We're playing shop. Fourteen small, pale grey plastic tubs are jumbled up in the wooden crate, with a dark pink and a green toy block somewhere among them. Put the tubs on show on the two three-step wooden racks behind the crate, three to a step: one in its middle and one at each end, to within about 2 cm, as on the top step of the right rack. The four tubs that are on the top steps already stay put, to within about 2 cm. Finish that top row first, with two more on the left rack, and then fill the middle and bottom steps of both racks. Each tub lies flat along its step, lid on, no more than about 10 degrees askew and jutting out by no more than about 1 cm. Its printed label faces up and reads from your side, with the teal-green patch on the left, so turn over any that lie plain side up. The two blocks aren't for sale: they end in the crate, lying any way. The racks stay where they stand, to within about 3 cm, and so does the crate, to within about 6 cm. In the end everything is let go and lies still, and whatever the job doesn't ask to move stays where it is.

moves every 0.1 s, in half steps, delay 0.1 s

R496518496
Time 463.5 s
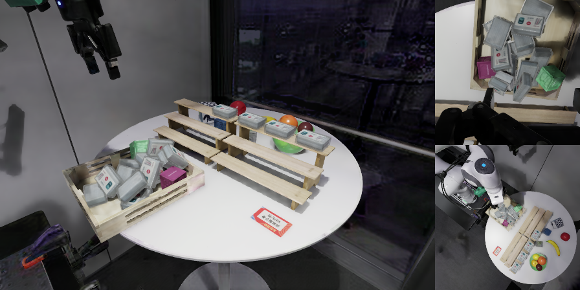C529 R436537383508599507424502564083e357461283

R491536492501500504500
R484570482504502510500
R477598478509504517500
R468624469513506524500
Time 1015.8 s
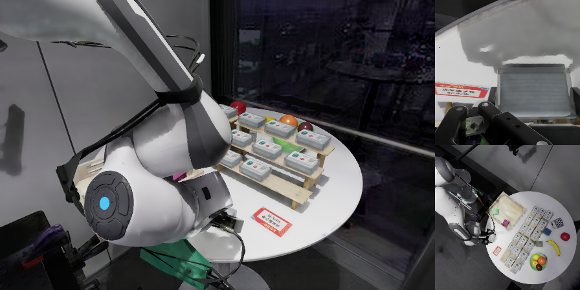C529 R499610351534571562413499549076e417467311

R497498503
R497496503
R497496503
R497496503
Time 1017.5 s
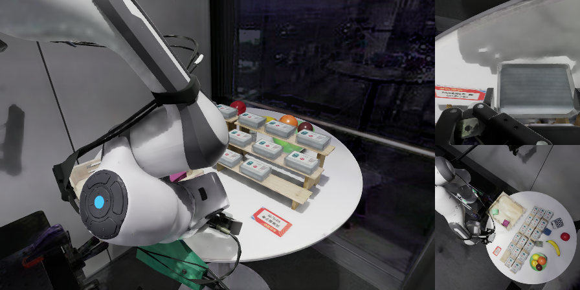C529 R498610351535571561413499550083e416466312

hold
hold
hold
hold
hold
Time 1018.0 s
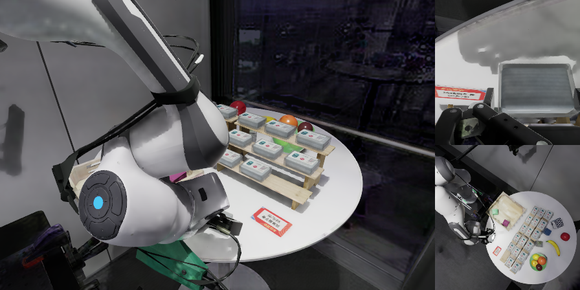C529 R498610351535571561414499551083e416466312

hold
R499502499492498506500
R500504492482498510500
R498504493466498518500
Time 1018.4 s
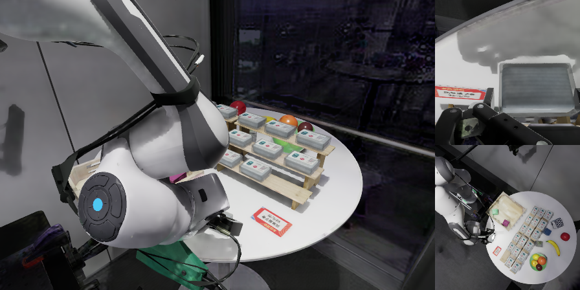C529 R498610350535571561414498551083e416466312

R500502500455496523500
R506496511454496522500
R512494520457498519500
R513498515461498515500
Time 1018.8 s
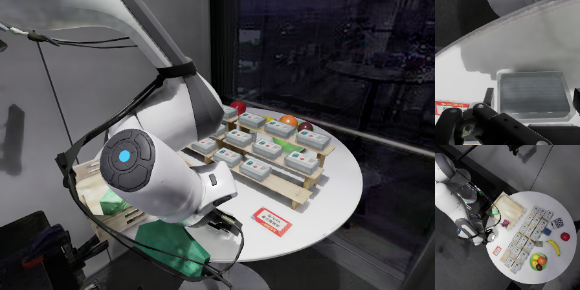C529 R496610348524585548414496550083e414465314

R513502510463498512500
R509506505466498512500
R504508501466498512500
R503510497465498513500
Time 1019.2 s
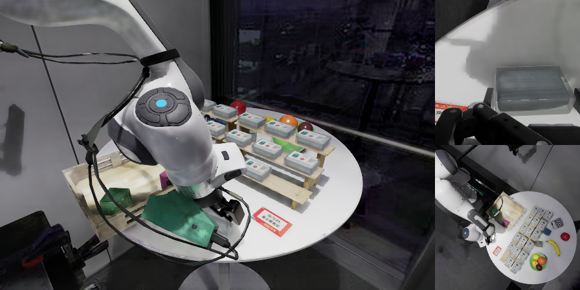C529 R496610350516593533414497550083e412465317

R506508497462498513500
R507506498458498518500
R510504501455496521500
R518502504448496525500
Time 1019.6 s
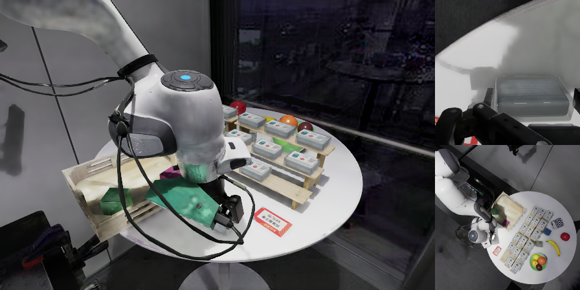C529 R494610348506599515414497551083e410465319

R527502507444496527500
R537508505438496527500
R544516503433494527500
R547522503430492527500
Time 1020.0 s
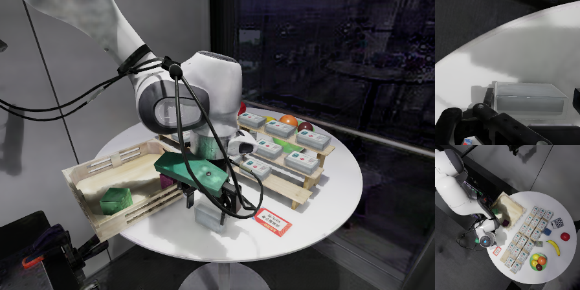C529 R490607348488599492415494552083e411467325

R550526503430492527500
R551526502433492524500
R552526500434490522500
R552524500441490518500
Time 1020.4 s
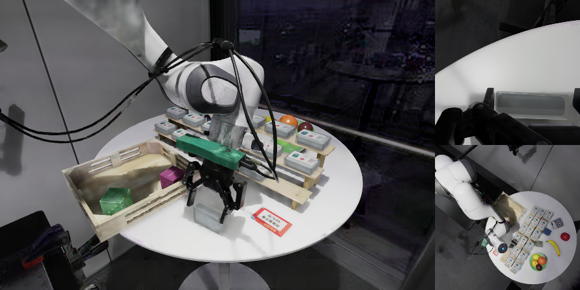C529 R490607347471589464415493553083e418476336

R550522503448490514500
R548520505458490506500
R544518506466490503500
R541514506474490498500
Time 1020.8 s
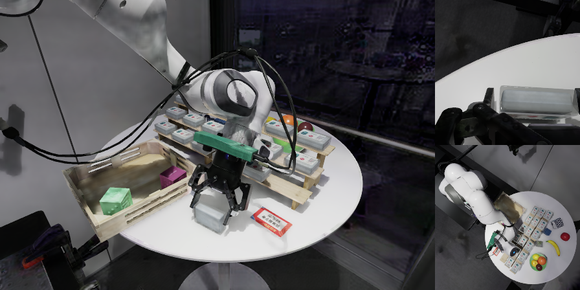C529 R491609347461575446415494553083e425488345

R538512506482490496500
R535510506484490493500
R534510505487490493500
R533510504487490493500
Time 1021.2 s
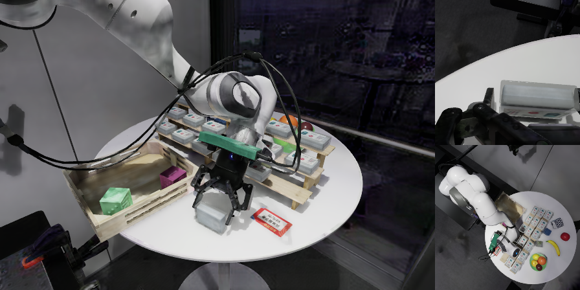C529 R492609347461573444415495553083e427492347

R527512507489492495500
R519512507493494496500
R513510504494496497500
R506502500
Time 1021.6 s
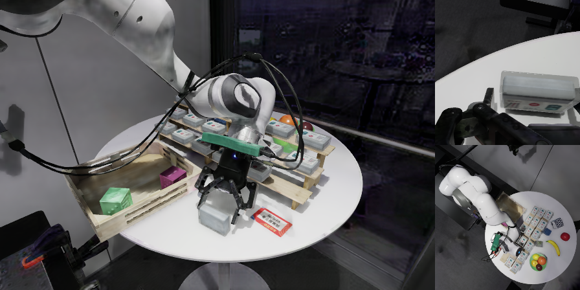C529 R496610348465571438413500549083e427495350

R503496497
R500492497
R497492497
R496494499
